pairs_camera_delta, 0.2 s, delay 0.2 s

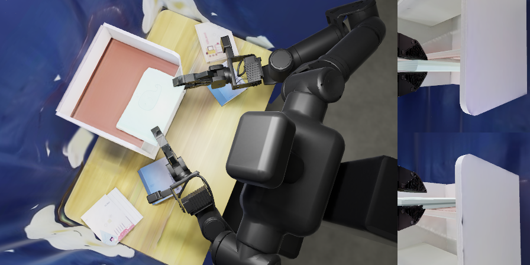R -71 -156 997, -99 17 0, 3 18 98, 20. L -133 -2 971, -51 -84 18, -3 -19 -98, 20. Camera 1287, 0 -18 -98

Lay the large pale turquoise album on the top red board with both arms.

R: position x=-1 y=-1 z=+0 rotation rx=-0.1 ry=+0.1 rz=+0.3 grip=+26 | L: position x=+1 y=-1 z=+1 rotation rx=+0.1 ry=+0.1 rz=+0.1 grip=+26
